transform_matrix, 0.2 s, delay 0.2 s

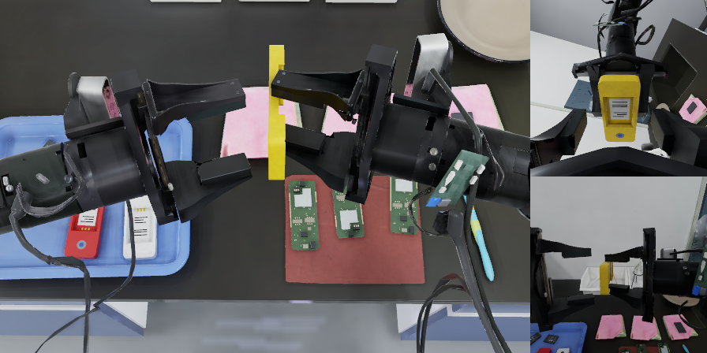R 237 -18 423, 33 94 -10, 29 0 96, 48. L 213 29 431, 32 -94 -7, -28 -3 -96, 71. Camera 5 -2 854, 38 1 -93, 0 -100 -1
right matrix: -0.898 0.286 0.335 0.237 0.351 0.004 0.936 -0.018 0.266 0.958 -0.104 0.423; gripper: 0.048
left matrix: -0.905 -0.279 0.322 0.213 -0.327 -0.027 -0.944 0.029 0.273 -0.960 -0.067 0.431; gripper: 0.071

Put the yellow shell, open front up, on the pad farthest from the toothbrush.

right matrix: -0.873 0.270 0.405 0.254 0.444 0.098 0.891 -0.039 0.201 0.958 -0.205 0.399; gripper: 0.003
left matrix: -0.841 -0.229 0.491 0.228 -0.486 -0.082 -0.870 0.083 0.239 -0.970 -0.042 0.427; gripper: 0.072
